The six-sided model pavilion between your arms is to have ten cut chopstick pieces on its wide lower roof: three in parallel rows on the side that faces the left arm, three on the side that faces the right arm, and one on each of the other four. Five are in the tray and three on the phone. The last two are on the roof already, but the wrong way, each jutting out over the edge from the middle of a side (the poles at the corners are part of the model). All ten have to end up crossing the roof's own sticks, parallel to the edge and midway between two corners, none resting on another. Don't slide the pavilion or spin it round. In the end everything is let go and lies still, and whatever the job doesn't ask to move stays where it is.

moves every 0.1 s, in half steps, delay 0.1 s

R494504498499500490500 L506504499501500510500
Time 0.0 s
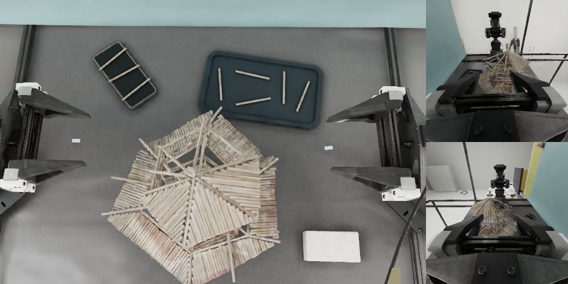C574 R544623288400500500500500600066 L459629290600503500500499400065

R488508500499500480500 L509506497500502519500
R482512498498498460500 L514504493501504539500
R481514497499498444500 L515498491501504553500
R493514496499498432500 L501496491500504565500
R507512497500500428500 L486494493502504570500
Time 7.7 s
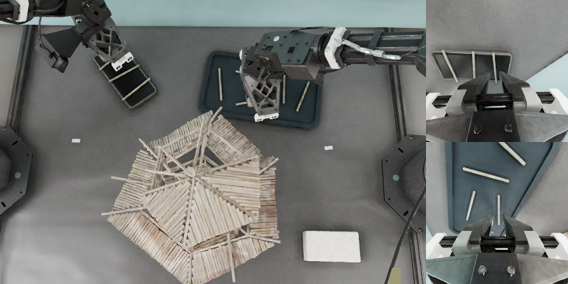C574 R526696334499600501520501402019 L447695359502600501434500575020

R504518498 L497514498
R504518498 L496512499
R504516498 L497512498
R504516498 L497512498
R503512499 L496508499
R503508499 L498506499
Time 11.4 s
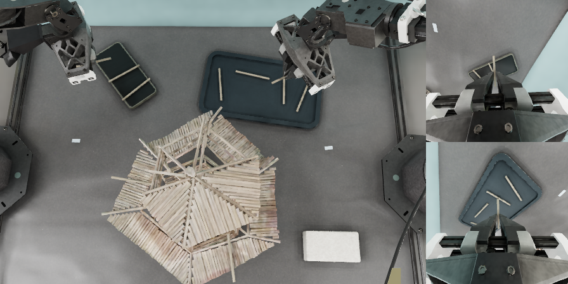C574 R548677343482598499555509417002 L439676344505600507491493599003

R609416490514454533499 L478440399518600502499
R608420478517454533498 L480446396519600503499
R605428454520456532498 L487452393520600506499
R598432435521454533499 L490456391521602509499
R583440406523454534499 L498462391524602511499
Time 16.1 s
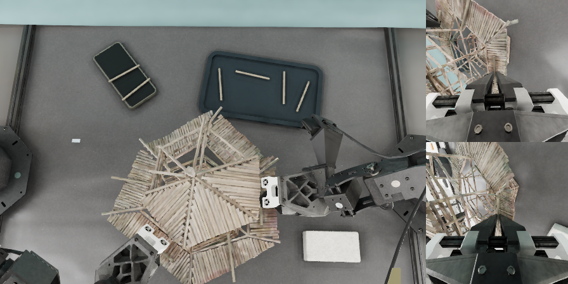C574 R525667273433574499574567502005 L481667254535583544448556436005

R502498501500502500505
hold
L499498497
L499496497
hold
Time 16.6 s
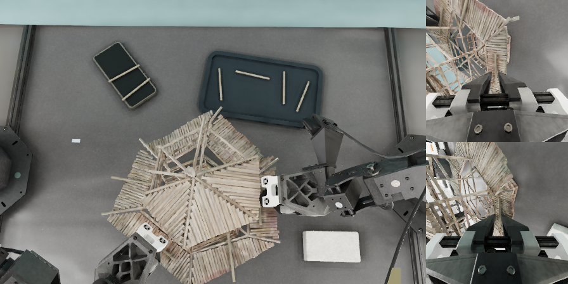C574 R525667274433575499575567502010 L480668255535583544448556435011

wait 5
L499496497
hold
hold
R509490501 L492480495497496498500
R514478504 L484464492495492497500
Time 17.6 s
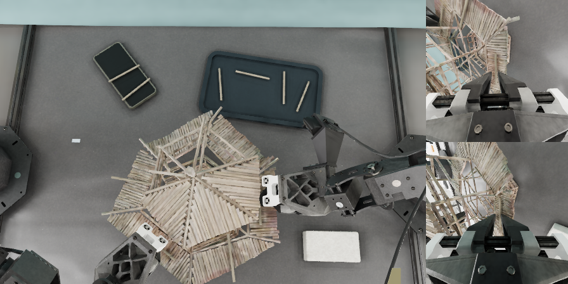C574 R525667274433574500574567501010 L480667255535583544449556435011

R531466523 L476450494478462486500
R543458540 L473442497462434475500
R549468561497504498508 L474442507453416469507
R547482571497504498508 L472448513452408468507
R538496573499502494505 L476458522454404472505
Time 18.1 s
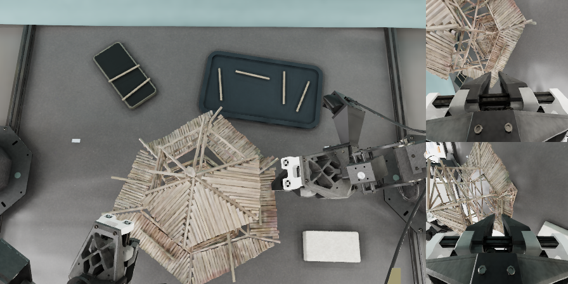C574 R532657282432573499573568505017 L473657255530588538498540408017

R532504571503498492500 L477464528455404473500
R528512571507490486500 L477472531458402477500
R524514573512484482500 L477480535460402481500
R517518580517478478500 L476490540462400485500
R509518588520472477500 L478494541464400486500
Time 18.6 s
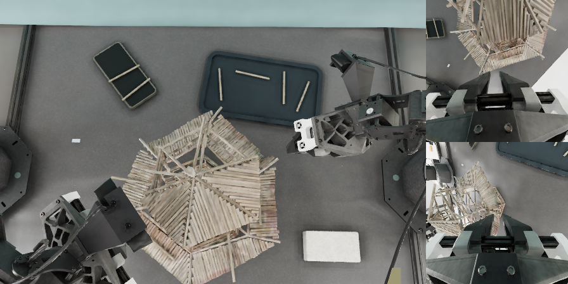C574 R539658299440580500578559521018 L467649260523593527571503430018

R500526598522464474500 L480498542466398490500
R496532605524460470500 L483504541467398492500
R489540608525454466500 L485510545470396495500
R485548607523448465500 L488516544471396497500
R477556604521444464500 L489522543472396499500
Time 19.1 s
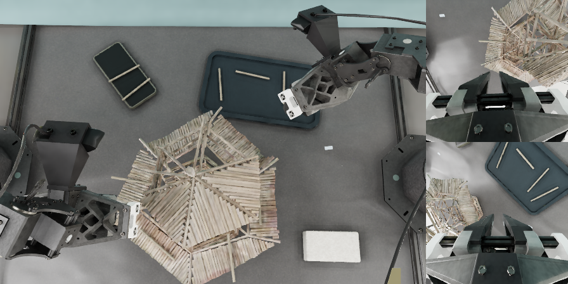C574 R538665321461592499574532559018 L463648268515597517598484507018

R473562602520442463500 L490526544473394501500
R468568596517442463500 L493532543474394502500
R466572592514440464500 L496536543477394506500
R463576581510442466500 L498542539478398507500
R464580572506446468500 L499550538482402510500
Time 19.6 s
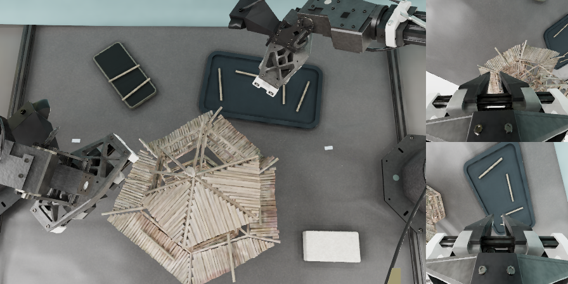C574 R533678340486599500546507588018 L462652277507599507565490575018

R470574552503460478500 L501560532485422512500
R478566538501474484500 L502564526490442512500
R486546524500488493500 L501560517493468510500
R492530512 L500554512496486509500
R496514507 L498538506497496508500
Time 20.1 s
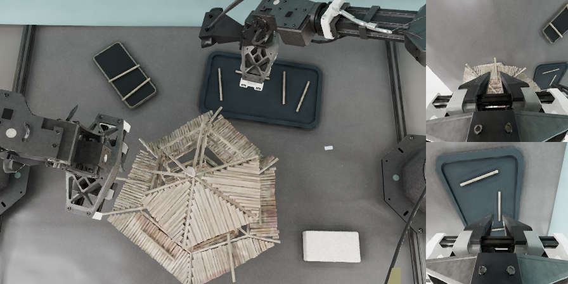C574 R528693349501600500523500597018 L463662283503600501523498597018

R496504502 L498526503497498508500
R495498504 L499520502498498506500
R496498502 L498520503497498508500
R496498502 L498518503497498508500
R496498502 L498518503497498508500
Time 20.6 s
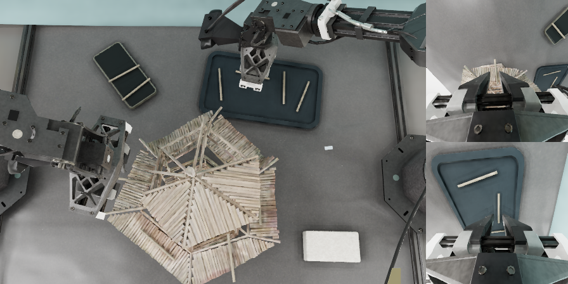C574 R528694350501600500523500597018 L463663283503600501523499597018

L499510502
L499506502
L499504502
hold
hold
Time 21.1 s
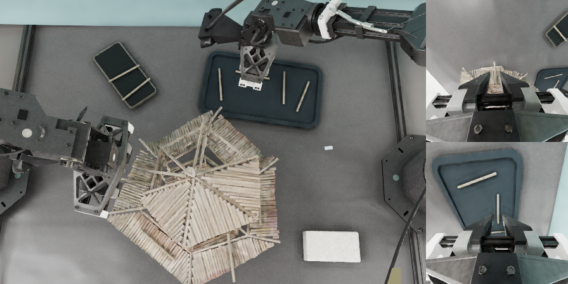C574 R528694350500600500523500597018 L463665283500600500522500598018

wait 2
R498512499 L497514501
R497526501 L496528499
R496524499 L497528501
R498520499 L498522499
R500510500 L500510500
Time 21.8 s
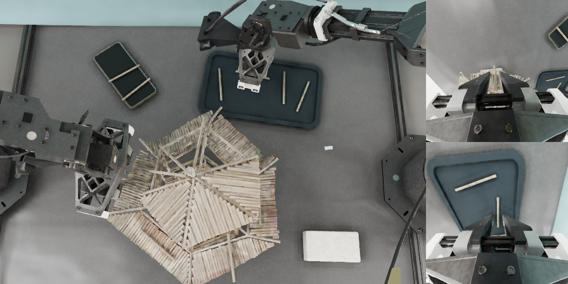C574 R527697350500600500523500597018 L462669283500600500522500598018

R503504499 L500504500
hold
hold
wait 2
R501502498500500500482 L500500500502500501482
R501502498500500500482 L500500500502500501482
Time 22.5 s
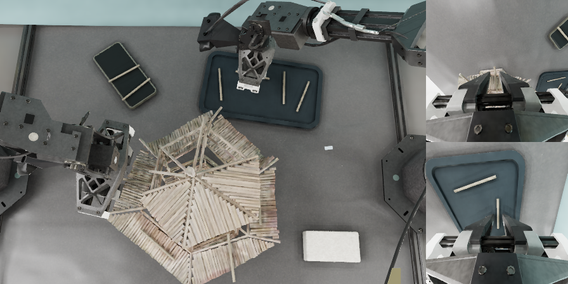C574 R527698350500600500523500597007 L462670283500600500522500598007

R503502499500500500494 L500500500502500501494
hold
hold
hold
R502486497 L499492502499508497499
R502472494 L498482503497518493499
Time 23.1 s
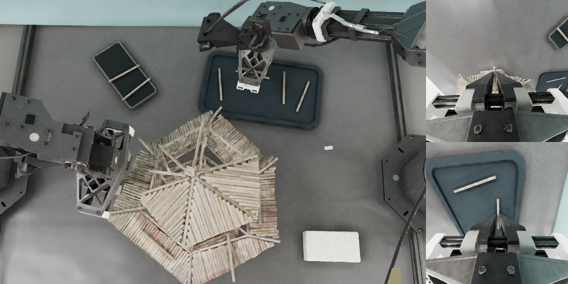C574 R527698350500600500523500597003 L462670283500600501523500597002

R499438480494506506498 L491476506495544482499
R493406467490514512498 L486474510494564472499
R488390449485520519498 L488478514497574465499
R487392436479524522498 L493480514501576462499
R484400422473526523498 L500484512505576460499
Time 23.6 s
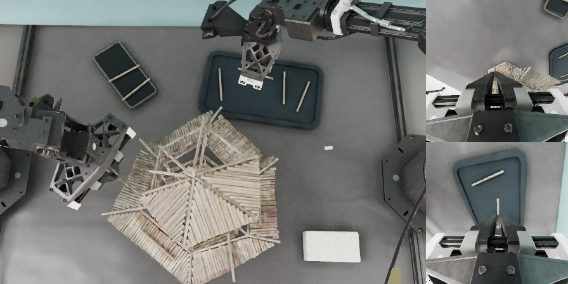C574 R527685344494599492532509594003 L460666285514599495562495578002

R484406415472528525498 L505486511508574459499
R481414409469528522498 L513488509510572459499
R480418403466528523498 L519490508515570459499
R475428395464526522498 L527492506517566459499
R475434393461526522498 L533494505520564458499
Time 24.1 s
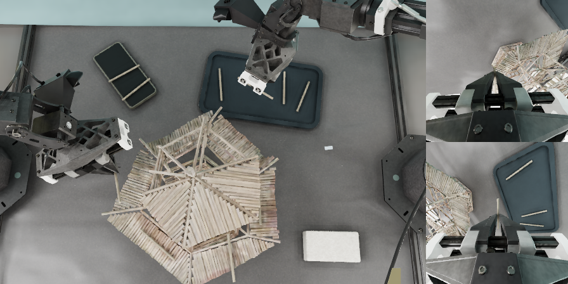C574 R524667327474593474549536579003 L462664286537592487591468527002

R471452395461524520498 L537496503522558459499
R470468396462524518498 L538496501522554459499
R469494415472516513498 L533500500519542467499
R472512434485510509498 L531502501515530474499
R480516458492504504498 L526508500509516482499
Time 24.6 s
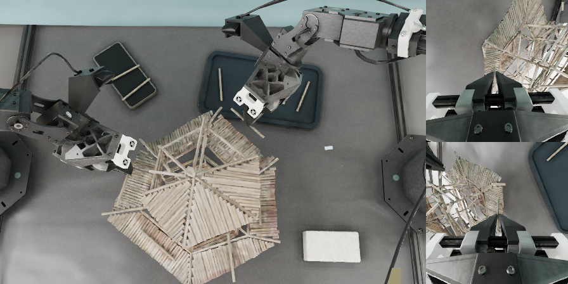C574 R519662307458580458556559558003 L469663286554582480580443480002

R484516473 L522510500504506491499
R490510486 L513508502
R495510489 L508504503
R497508491 L506500502
R496506492 L503498502
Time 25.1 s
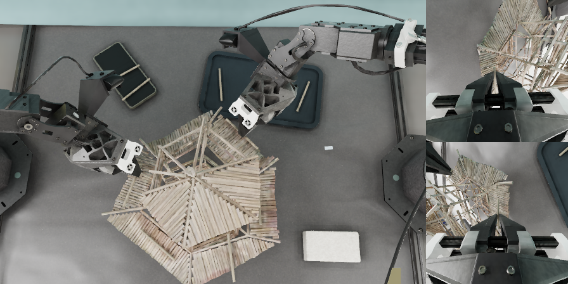C574 R517663304456579457556561556003 L471665285557580479576440475002

R496506492 L505498503
R496506492 L505498503
R497504493 L503498502
R498502496
hold
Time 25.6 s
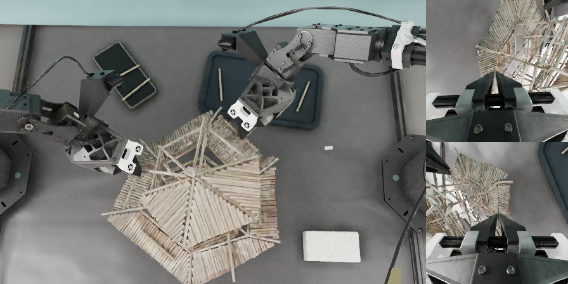C574 R517664303456579456556562556003 L472665286557579480575439474002

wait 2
R495508497 L507508500
R490516493 L512516500501498498499
R491520492 L513516499
R493516493 L508516496
R498510496 L502510494
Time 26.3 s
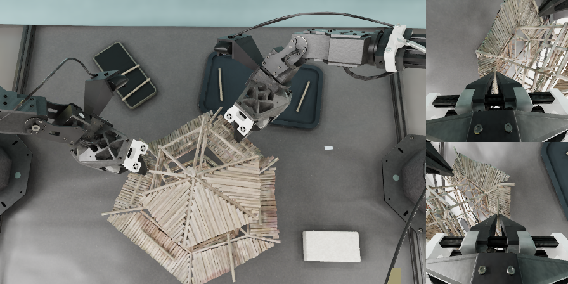C574 R515666302456579456555562556003 L474667287559579481575438475002

R501506498 L500504493
R503502499 L497504493
L497500491
R504502501501500498514 L496502492500502500514
R503502499500500500508 L497500493500502500509
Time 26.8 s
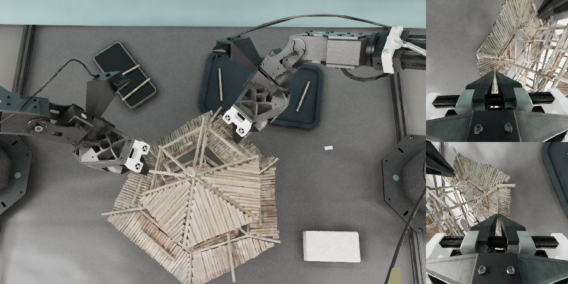C574 R515667301456579456555562556005 L474668286559579481575439475005

L497498493500502500505
L499498497
L499498497
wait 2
R511482509502498501500 L491486503
R520466520504496501500 L483474508
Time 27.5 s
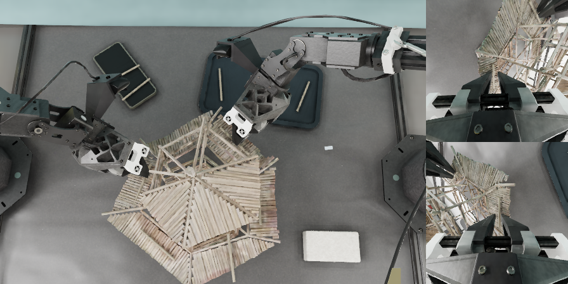C574 R515667301457579456555562556011 L474667286558579481575439474011

R544462543526470508500 L460470536508506510500
R560464566548444515500 L439470563518512519500
R567480577558426517508 L437486592525518528508
R567492577561420513508 L445496605528524530508
R566508574557418509505 L459516614527524532500
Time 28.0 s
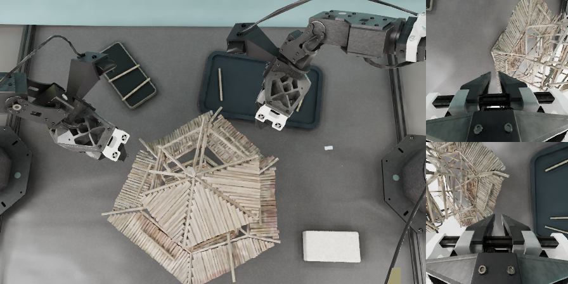C574 R528664312469588465517541590017 L461664297543589485578455457018

R565518572555416507500 L471530617526524534500
R568530568551414502500 L484540619521524533500
R569540567547412497500 L493546620520524532500
R569550567542412494500 L504552618516522530500
R570558565538410489500 L512558613516520530500
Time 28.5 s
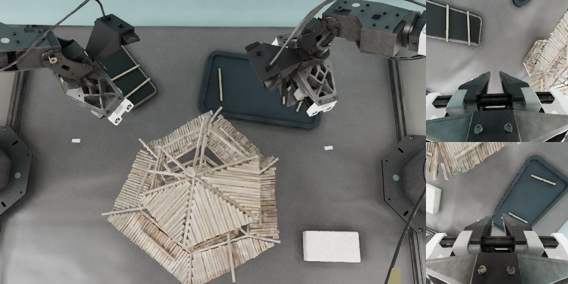C574 R541671324483597482453508588018 L456673319519598493575481437018

R566572560534414484500 L517566602513518528500
R564584556529418481500 L521568593511518524500
R550586545520440484500 L519562573507510514500
R542584535513462487500 L517558554506504506500
R529568521505484492500 L512540537
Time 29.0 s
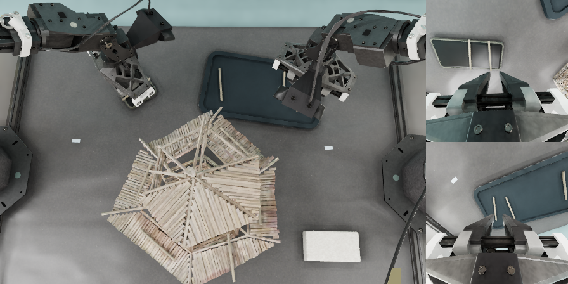C574 R552686335497600499410498544018 L459688336500600499567499426018

R518550512501494496500 L508526524
R511528505 L507510519
R511516502 L505500515
R509510501 L503496514
R509508501 L503496514
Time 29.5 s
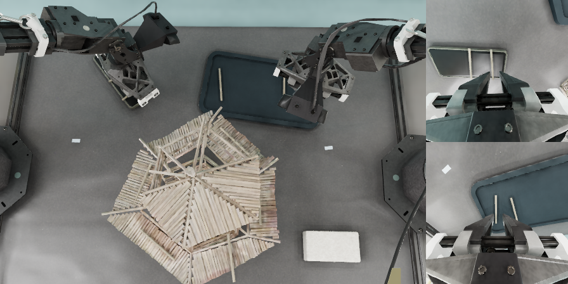C574 R554692337499600500408499538018 L460693338499600500567500425018

R509508501 L503496514
R509508501 L503496514
R509506501 L502496511
R506504502 L502498508
L502498504
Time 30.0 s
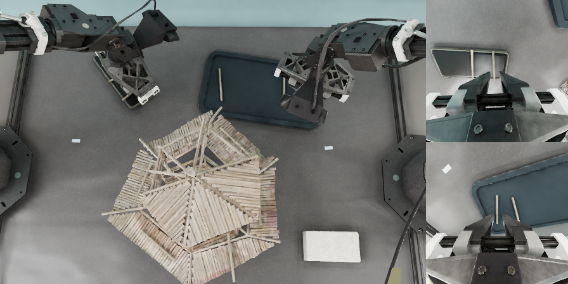C574 R555693337500600500408500539018 L460693340500600500567500426018

hold
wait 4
R501512498 L501514503
R501526498501502498500 L501526503
R501526498 L501526503
R500520500 L499520502
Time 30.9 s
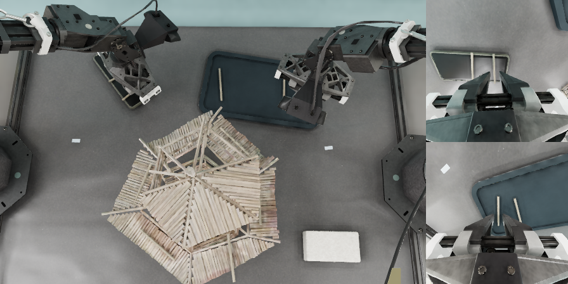C574 R556696337501600500408501540018 L461695340500600501567500426018

R500510500 L497512498
R500504500 L495508497
L495506497
L493506496
L493504496
L493504496
L495504497
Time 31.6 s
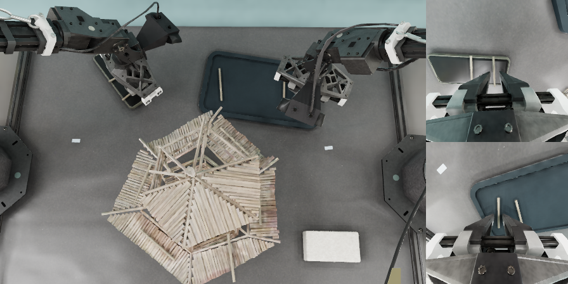C574 R556698337501600500408501540018 L461697340501600501567500426018

L497502498
hold
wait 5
R500500500500500500482 L500500500500500500482
R500500500500500500482 L500500500500500500482
R500500500500500500493 L500500500500500500494
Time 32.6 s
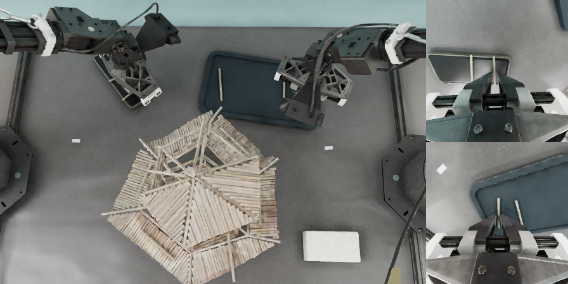C574 R556698337501600500408501540005 L461697340500600501567500426005

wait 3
R506480502501500503498 L498492499
R513460502499498504498 L498482496
R543418500502490516498 L496460488498498499499
R570388498501484527498 L497438479499496494499
R593374487504482534498 L499428468499492487499
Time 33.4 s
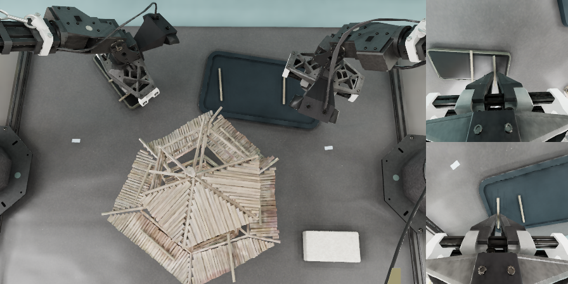C574 R562687337494600499406494533003 L459693339499600499568500427003

R604378473503484535498 L499428458498488484499
R602388447504482538498 L498432448497488483499
R598396428504480538498 L498436441497488483499
R573408397505480539498 L501442436495488482499
R552418374505480539498 L501444436495488482499
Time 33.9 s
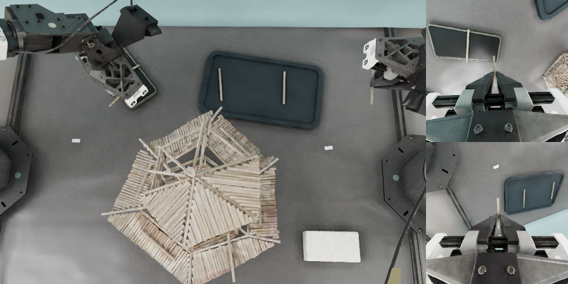C574 R583664327469595501407469518003 L457681330509600497575492434003

R510436358506480538498 L501448433492488483499
R480452355506482535498 L503450430492488483499
R460472378504482527498 L505454431492488483499
R457484405500484519498 L506456430492488483499
R459494432500486512498 L510458427490488482499
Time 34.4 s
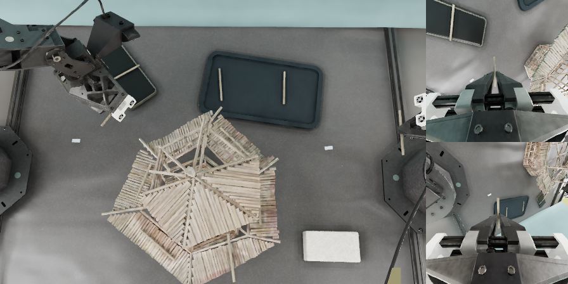C574 R583652298445584502416445505002 L456671315522597493581478445003

R461498450502488508498 L511460428490488482499
R456498457503490507498 L514462428490488482499
R450498460503492509498 L515464426489488481499
R427500447504490508498 L519468427489488481499
R408506440504492505498 L521472428488488482499
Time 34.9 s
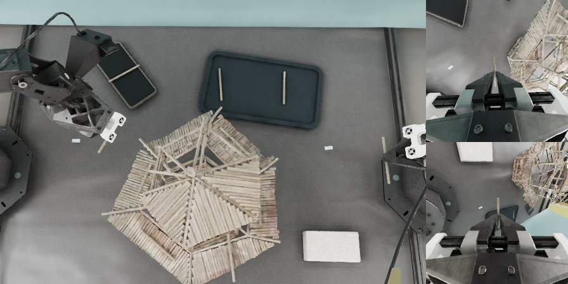C574 R573652288439580500420439503002 L458663300536593489583463458003

R378516431505490503498 L527478427488488482499
R355518433505494503498 L529482426488488482499
R345522448 L533494431488490482499
R346528458 L536504438488492485499
R367528473 L532514454492496490499
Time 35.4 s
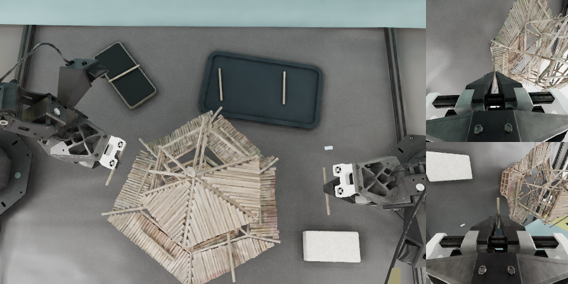C574 R546659275440580499420440497002 L464660286548586485581449471003

R387526486 L529524467
R421516493 L521522478
R443508496 L514518485
R463498497 L509512489
R475492498 L505506492
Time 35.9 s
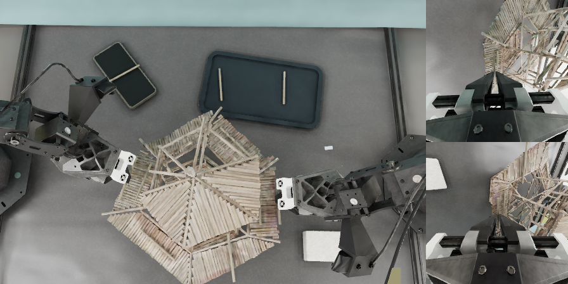C574 R532665274440580499420440496002 L467664283550585484581447473003

R482488498 L504504491
R485488497 L503502492
R485488497 L504502491
R488490500 L504502491
R493494500 L504500493
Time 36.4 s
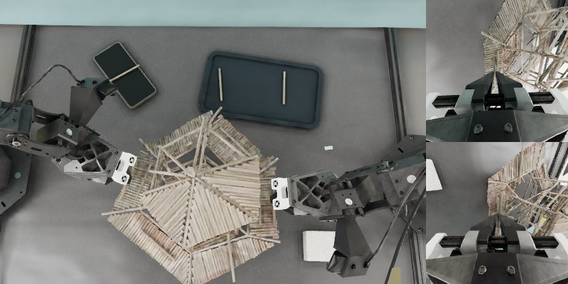C574 R530664274439579499421439497002 L467665282550585483581447472003

R497496501 L504498498
L506498499
L504496501
L503496499
L503496499
